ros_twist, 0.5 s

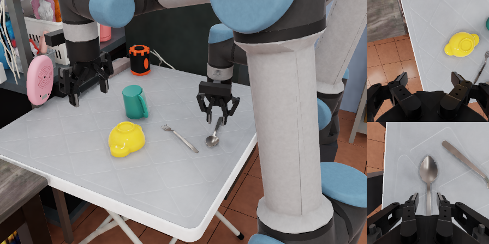R 302 -195 61, 0 0 -100, 100 0 0, 36. L 578 84 250, 0 1 -100, -38 -92 -1, 85. Camera 142 813 704, 22 -81 -54, -96 -26 1

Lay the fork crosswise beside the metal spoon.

right_twist: {linear: {x: 0.018, y: 0.004, z: 0.002}, angular: {x: 0.00, y: 0.00, z: 0.15}}
right_gripper: {position: 0.036}
left_twist: {linear: {x: 0.000, y: 0.000, z: 0.000}, angular: {x: 0.00, y: 0.00, z: 0.00}}
left_gripper: {position: 0.085}
